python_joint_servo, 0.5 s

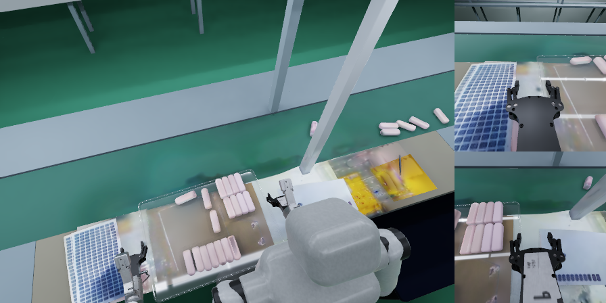R joints -16 18 -42 -135 36 44 -68, 345 -106 84, 81 -7 -58, -5 -100 6, 69. L joints 48 22 -46 -107 -36 10 -33, 300 515 83, 94 2 -34, 3 -100 1, 69. Camera -51 243 1168, 52 -16 -84, -29 -96 0
right.servo_j([-0.280, 0.310, -0.729, -2.357, 0.626, 0.771, -1.185])
right.gripper.move(0.069)
left.servo_j([0.840, 0.385, -0.809, -1.868, -0.623, 0.170, -0.580])
left.gripper.move(0.069)

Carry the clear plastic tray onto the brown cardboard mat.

right.servo_j([-0.279, 0.310, -0.730, -2.361, 0.625, 0.771, -1.183])
right.gripper.move(0.070)
left.servo_j([0.842, 0.385, -0.813, -1.873, -0.622, 0.165, -0.575])
left.gripper.move(0.070)
